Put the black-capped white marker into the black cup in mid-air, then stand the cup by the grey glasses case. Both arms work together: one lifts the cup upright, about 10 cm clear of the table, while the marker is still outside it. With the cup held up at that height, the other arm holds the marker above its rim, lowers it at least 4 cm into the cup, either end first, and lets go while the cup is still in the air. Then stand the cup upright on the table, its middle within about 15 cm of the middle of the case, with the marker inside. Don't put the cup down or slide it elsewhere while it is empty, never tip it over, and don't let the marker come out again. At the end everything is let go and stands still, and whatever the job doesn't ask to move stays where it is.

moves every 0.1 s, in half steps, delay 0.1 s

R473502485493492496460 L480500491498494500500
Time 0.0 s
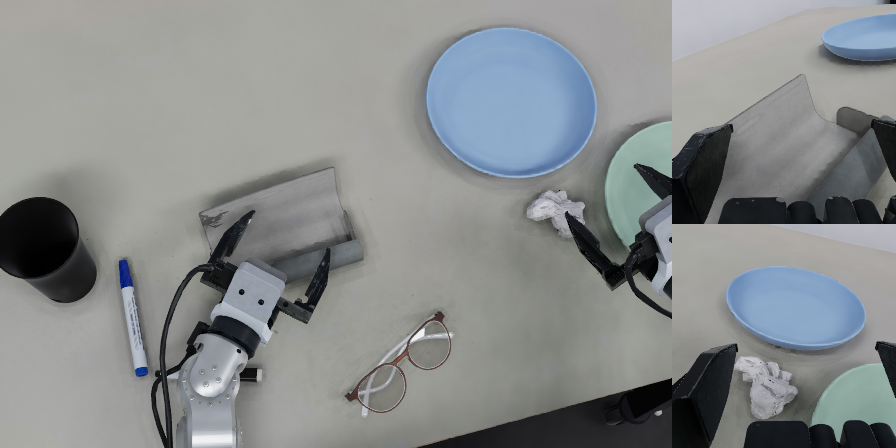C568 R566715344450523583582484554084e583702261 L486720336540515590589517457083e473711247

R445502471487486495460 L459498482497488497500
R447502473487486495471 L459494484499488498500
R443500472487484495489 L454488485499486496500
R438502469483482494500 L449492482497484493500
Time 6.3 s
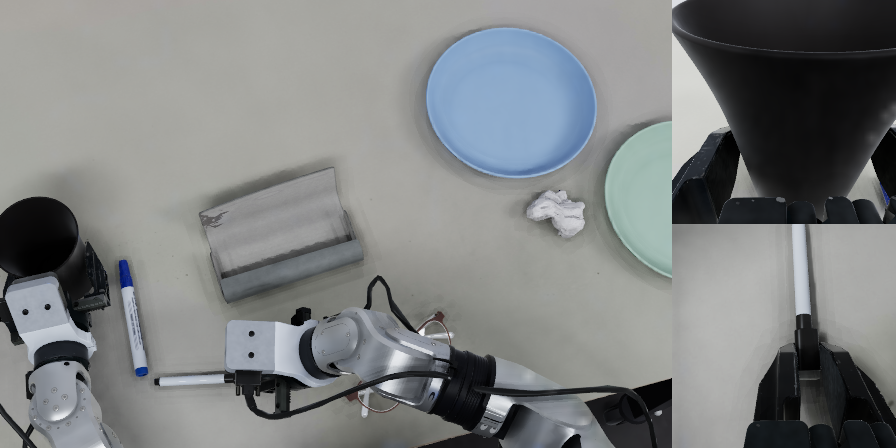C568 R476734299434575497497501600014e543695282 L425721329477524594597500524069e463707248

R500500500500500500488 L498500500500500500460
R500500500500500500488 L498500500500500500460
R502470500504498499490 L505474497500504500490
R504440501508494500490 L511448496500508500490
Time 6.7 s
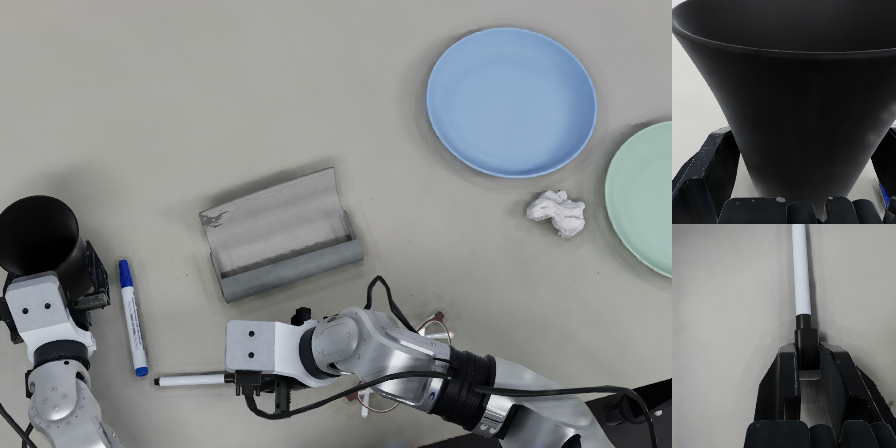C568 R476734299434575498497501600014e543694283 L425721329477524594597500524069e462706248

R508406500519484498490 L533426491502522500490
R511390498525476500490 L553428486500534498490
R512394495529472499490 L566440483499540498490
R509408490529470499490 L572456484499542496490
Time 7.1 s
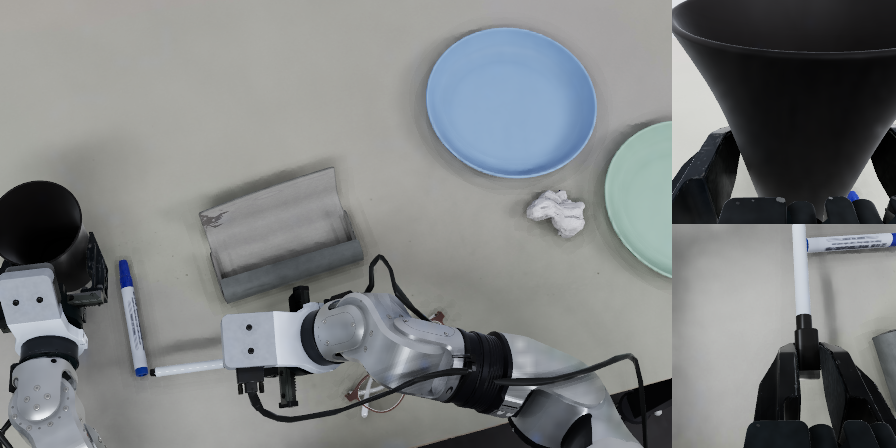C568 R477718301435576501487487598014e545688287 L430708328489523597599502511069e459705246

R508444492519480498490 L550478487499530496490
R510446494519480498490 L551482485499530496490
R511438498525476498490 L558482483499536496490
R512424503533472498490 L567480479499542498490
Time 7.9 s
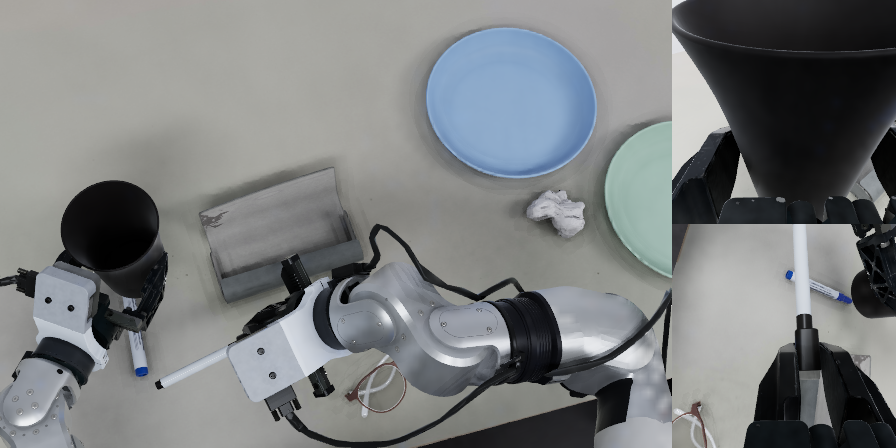C568 R481694301436577506455456578014e550669293 L451699324535524591593501464069e454702243

R509434506536470496490 L569486479499546496490
R508436510536472496490 L566488481499544496490
R509436512536472496490 L565492478499544496490
R509436514536472496490 L563492478501544496490
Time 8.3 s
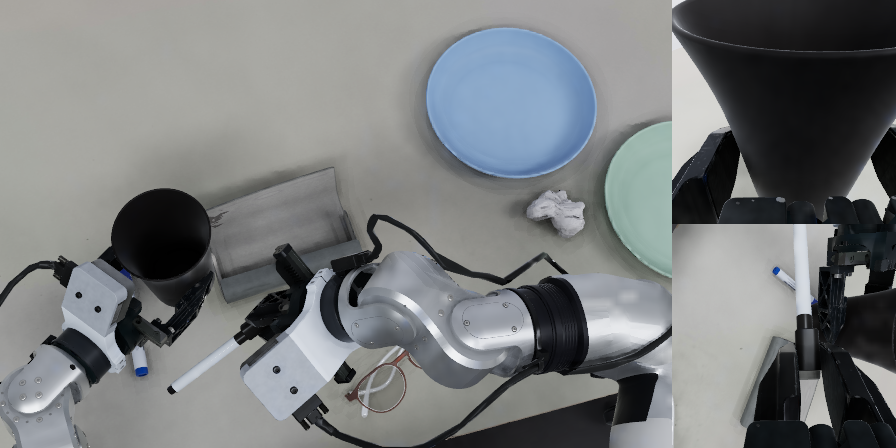C568 R483683301437577510440443556014e552661294 L464697321559524578580500440068e452700244

R508438516536472496490 L563492478499544496490
R508440518536474496490 L562492480499542496490
R508440516536474496490 L562494480499542498490
R508440518536474496490 L560496479499540496490
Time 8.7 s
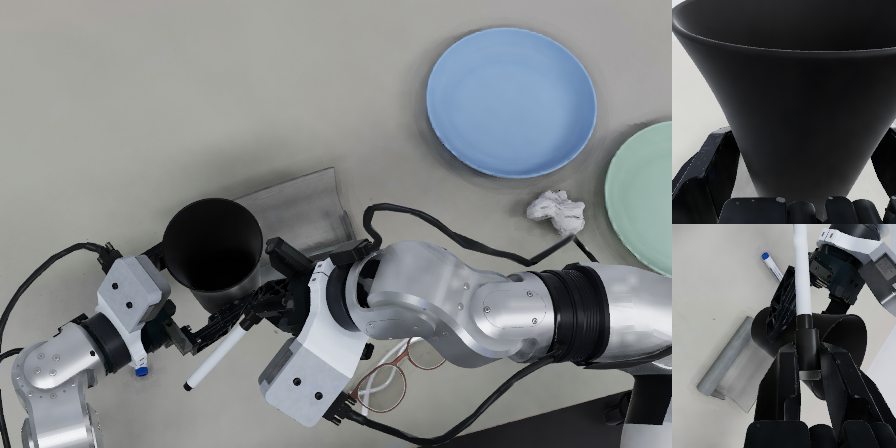C568 R484674302438577515429437530014e554654293 L476695318577524559561500421068e452698247

R508440518536474496490 L558496481499538496490
R508440520538474497490 L536498488499524496490
R508442520538474495490 L514498495499510496490
R507444522538476495490e501462486
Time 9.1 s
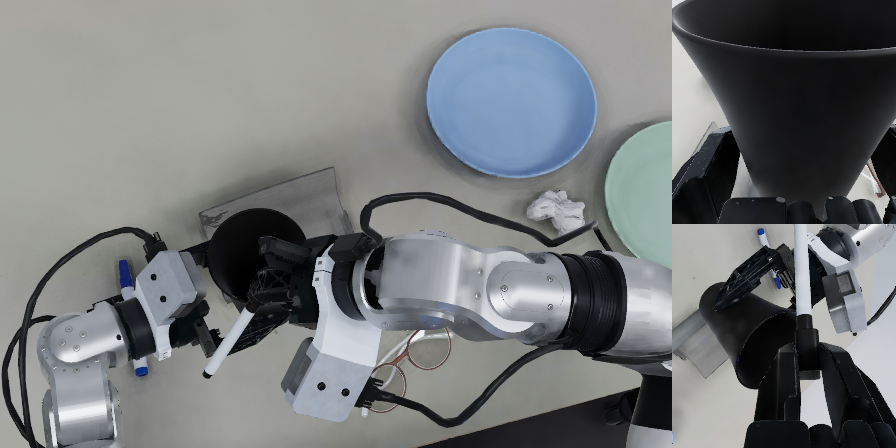C568 R485665304439576520422437501014e554650291 L485695315587524543544500410068e453696251

R507446522536476494490e500460484 L498496500e491492496
R507454524535476492490 L498496500e489490495
R505460522533476491490 L498494501
R504462526535478490490 L500496502
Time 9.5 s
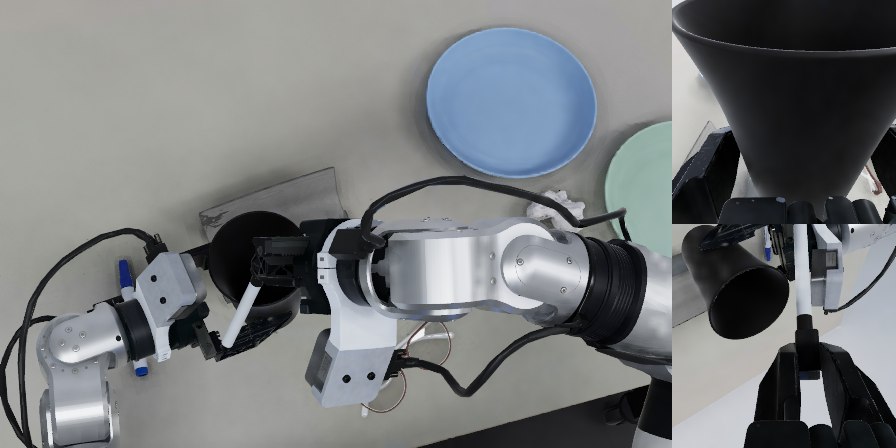C568 R485657307439574527421445473013e554644289 L485695315588523542543499410068e452695250

R506464526537480490490 L496496501
R505466530537480490490 L498496501
R503470530537482490490 L498496501
R501478521524488493490
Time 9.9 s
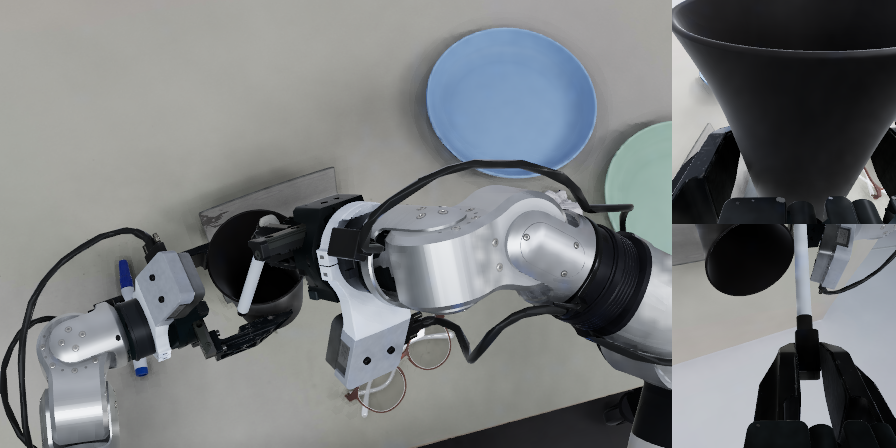C568 R485652310439571535423459450013e551641287 L485695315588522542544498410068e452695250

R501482521522492495490
R501484521522492495490
R501484523524492493490
R502488519515496497490 Le493490496
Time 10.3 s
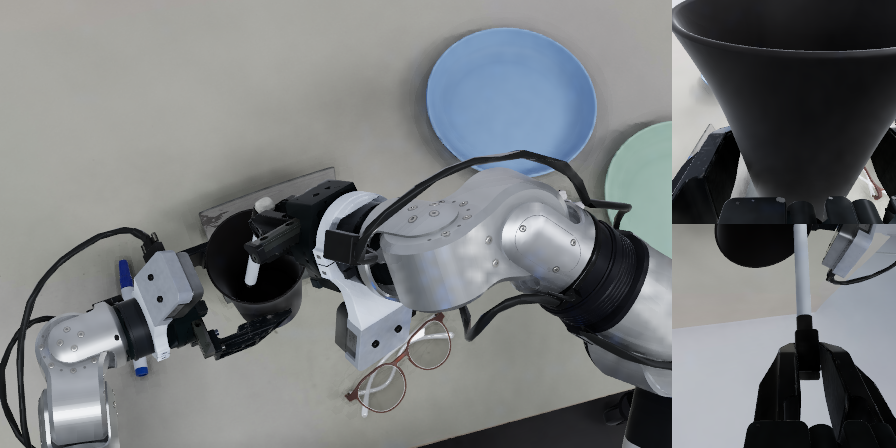C568 R484649313440569541426472439013e549639286 L485694315588522542544498410068e452695250

R500490518515498497490 Le491490496
R499490520517496496490
R499488520520496494490 L504500499
R502490517513498499490
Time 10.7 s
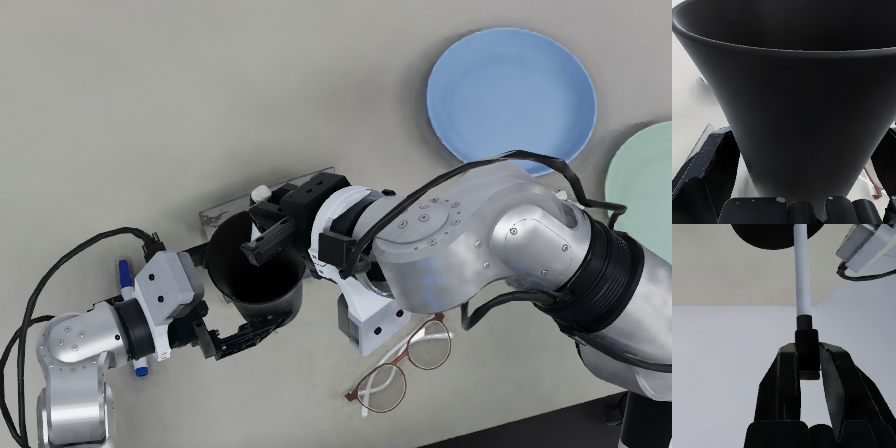C568 R484649315441567545428482433013e547638285 L485694315588522542543498410068e451694250

R504490511
R501490504
R503490505
R503490505497504503490
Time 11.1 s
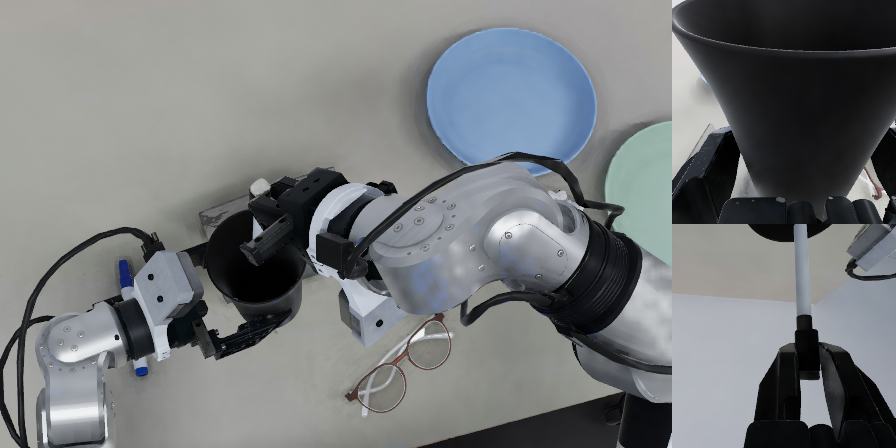C568 R484649316442566547429487431013e547638285 L485694315588522542544498410068e451694250

R503490507497504505490
R501492504
R500496500
hold
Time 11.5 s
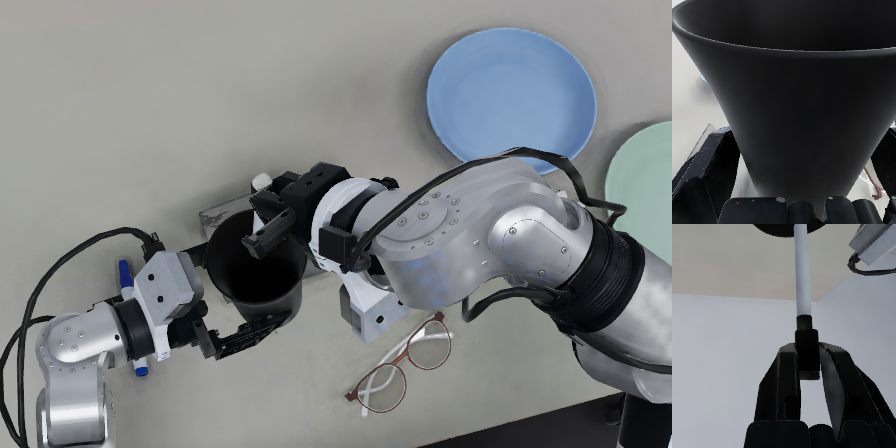C568 R484648316441565548428485432013e547638285 L485694315588522542544498410068e451694250

hold
hold
hold
R500528500
R500556500
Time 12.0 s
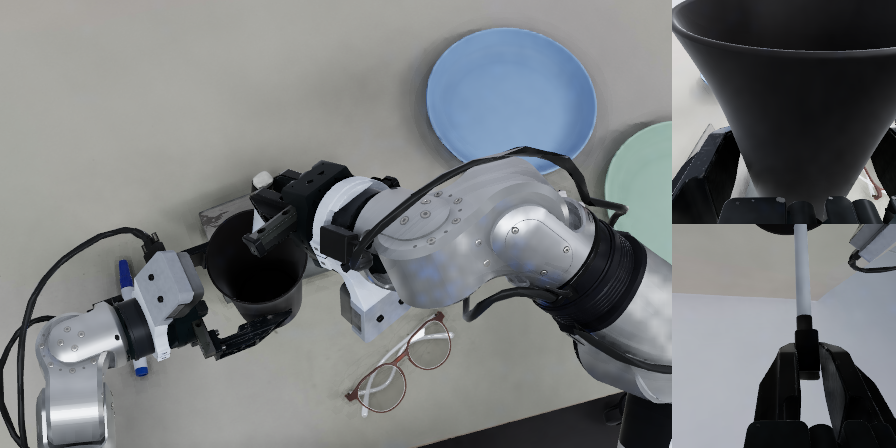C568 R484648317441565548428485432013e547639286 L485694315588522542544498410068e451694250

R499574498
R495568495
R495552495
R495540497
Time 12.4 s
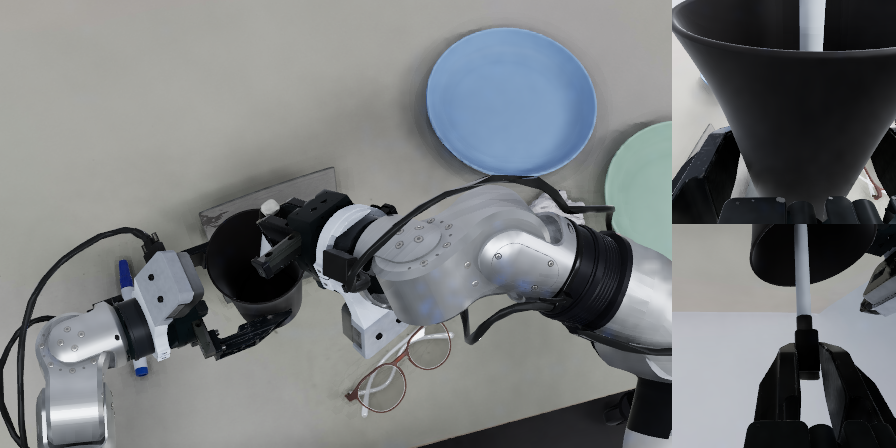C568 R485662316442567546428484433013e552646290 L485694315588522542544498410068e451694250

R496532499
R496528499
R498524500
R498518500
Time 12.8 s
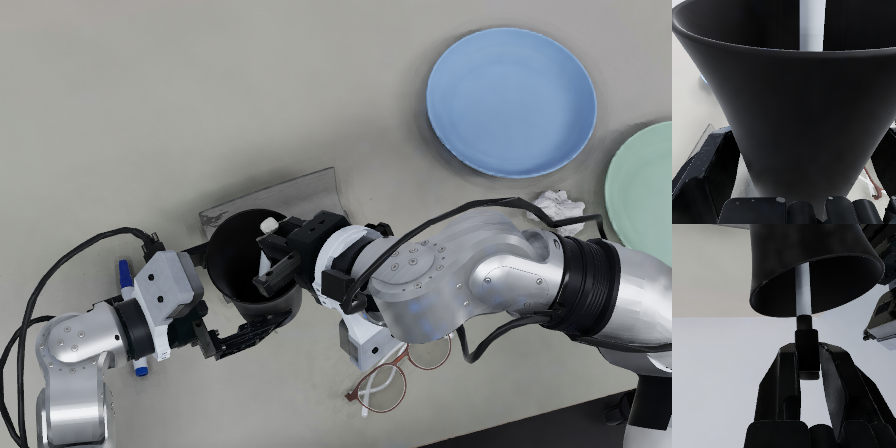C568 R484668316441566546428484432013e553650292 L485694315588522542544498410068e451694250

R500514502
R498512501
R498514501
R498516501
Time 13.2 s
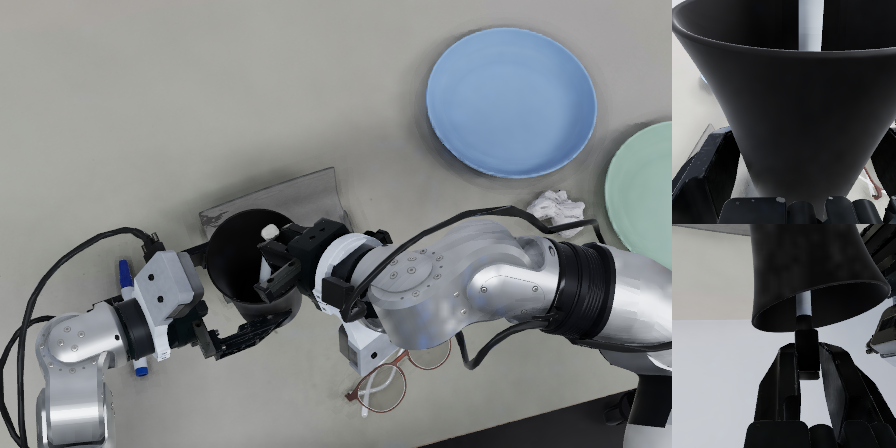C568 R484671316441566547428484432014e554653292 L485694315588522542544498410068e451694250

R498516500
R498508500
hold
hold
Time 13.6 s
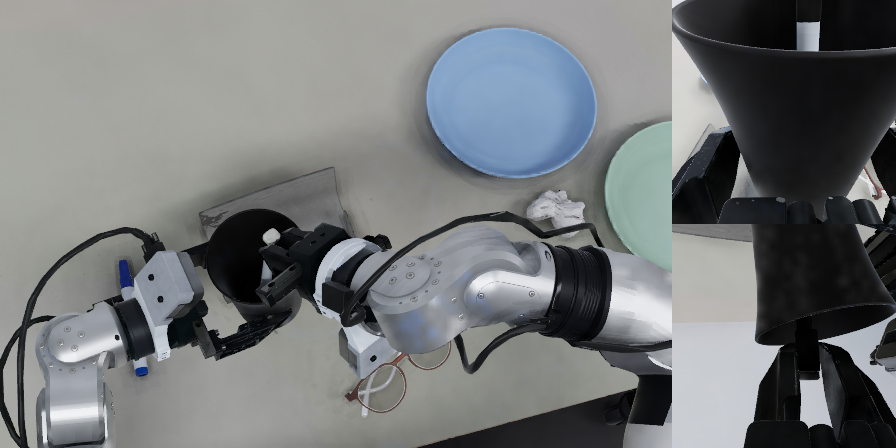C568 R484673316441566547428484432014e554654293 L485694315588522542544498410068e451694250

hold
R498500500502500499528
R498500500502500500528
R500500500502500500521
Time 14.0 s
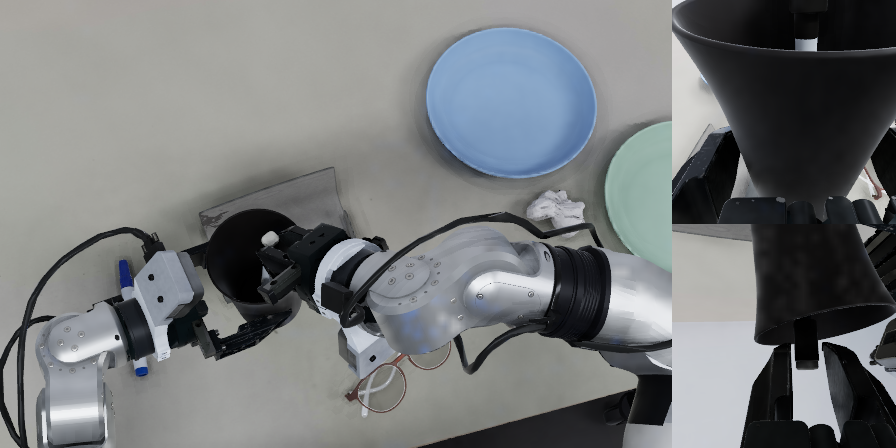C568 R484674316441566547428484432027e554654293 L485694315588522542544498410068e451694250

hold
hold
hold
hold
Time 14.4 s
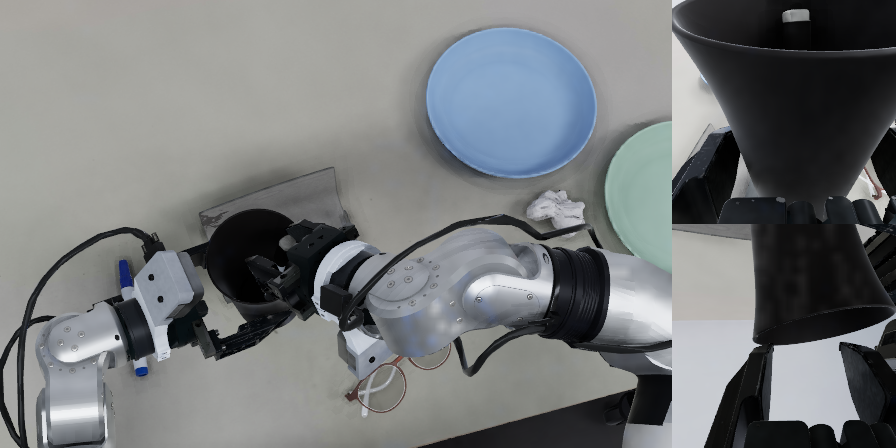C568 R484674316441565548428485432040e555654293 L485694315588522542544498410068e451694249

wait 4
R526492494500500500540 L507524489500494500490
R554484490500500500540 L513546478500488500490
R574484483498498500529 L516560477502488500490
R572490472496494499510 L513556487506492501490
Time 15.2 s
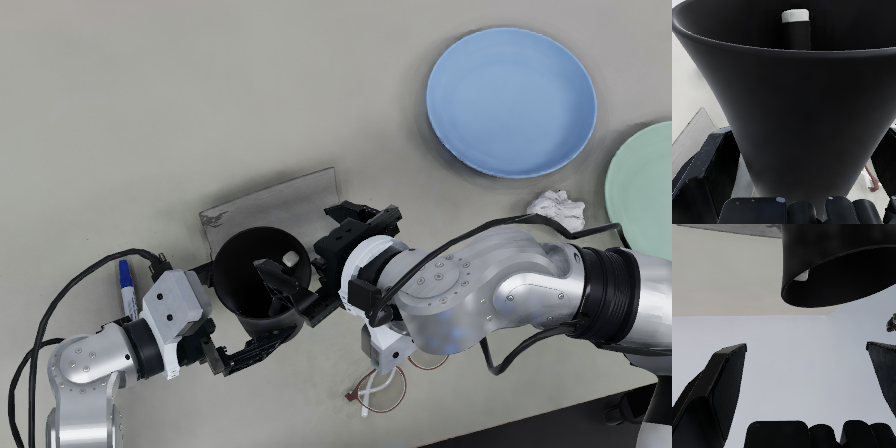C568 R491671317442564550427485434076e560654292 L486701312586523545547496412068e451698245

R562494474497494497500 L506550493506494501490
R560498471 L503552495
R566500473498496500500 L500554498
R561502475 L502550499500498502490
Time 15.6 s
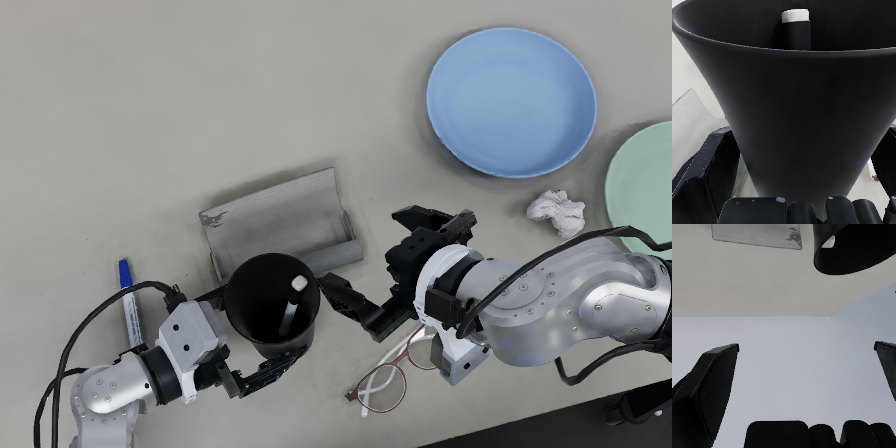C568 R502670315442565550427485434082e570654289 L487708310585522549550498414068e454702241

R555506476 L502548499
R556508478496496499500 L503550497
R539508484 L502544499
R511504486 L501538496
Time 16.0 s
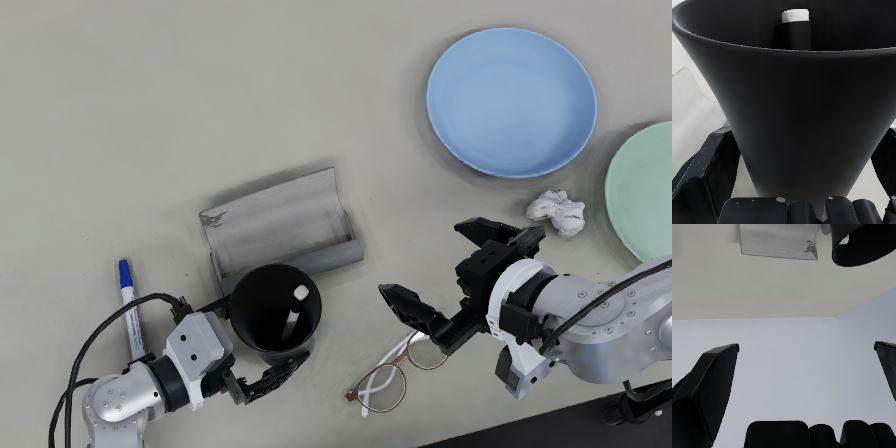C568 R516670312443565551426485435082e582654282 L487717310584522550552499414068e456705240

R495504488 L501524496
R497506493 L503514497
R499506496 L505508497
R499504496 L505506497
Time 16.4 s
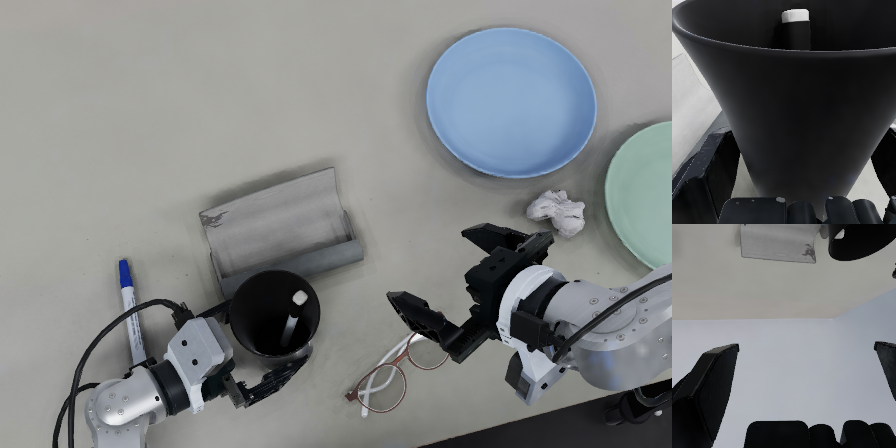C568 R516670311442565550427485434082e583654281 L487720310584522550552499414068e457705240

R499504498 L505506497498500500515
L505506497498500500515
L503504497500500502513
L502502499
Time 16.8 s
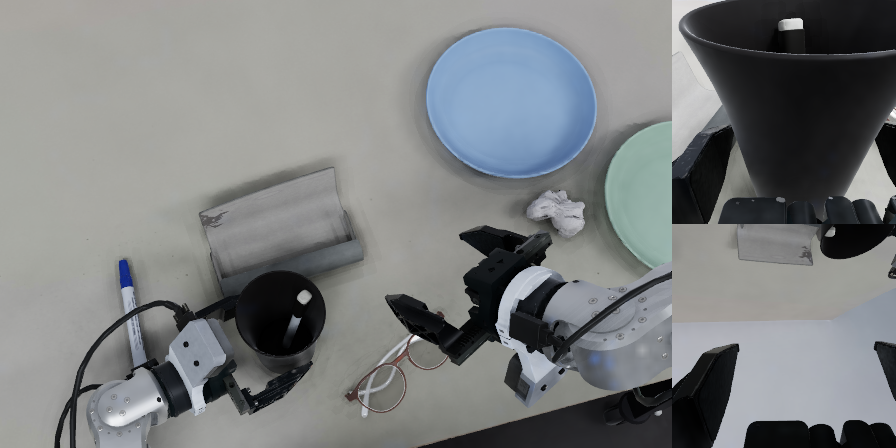C568 R516670311442565548427484433082e583654281 L487720310584522550552499414081e457706240

hold
hold
hold
L478498487
L459494474
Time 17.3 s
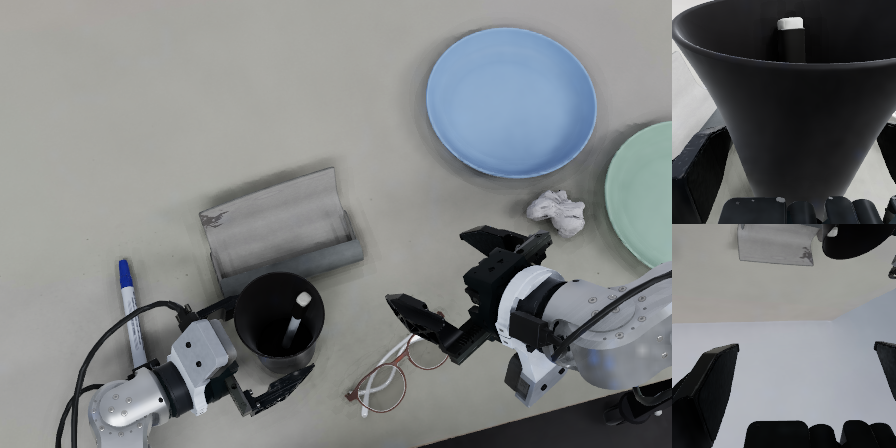C568 R516671311442565548427484433082e583654281 L487721310584523550551499414082e457705240

L442482466
L442474468
L447474471
L467480482
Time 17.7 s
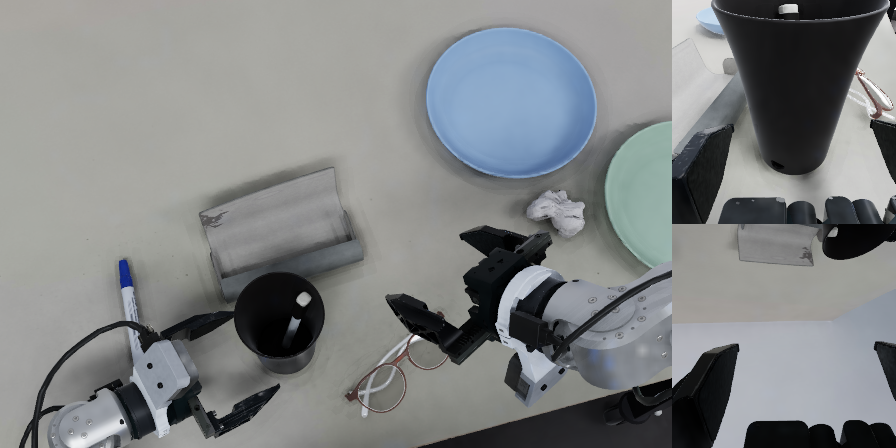C568 R516671311442565548427484433082e583654281 L478720304583524550551499414082e454704236

L472480487
L474480488
L472480487
L478482489
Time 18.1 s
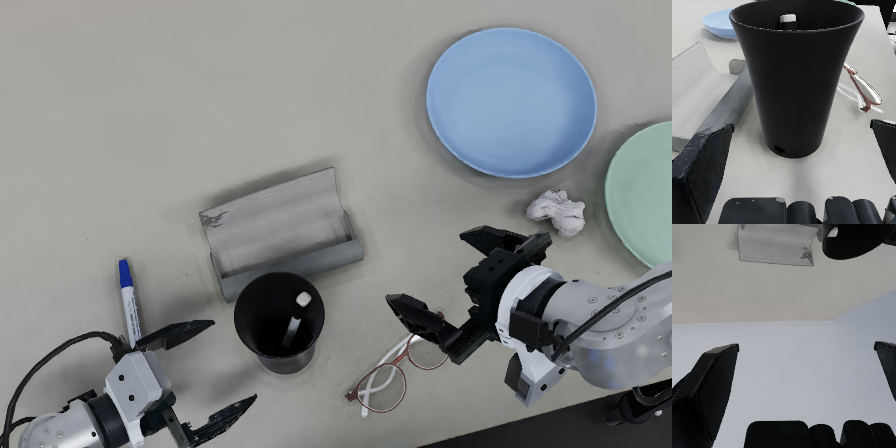C568 R516671311442565548427484433082e583654281 L474717301584524550551499414082e452702234

L481484491
L483484492e483482492
L483486492e483480492
L486488490
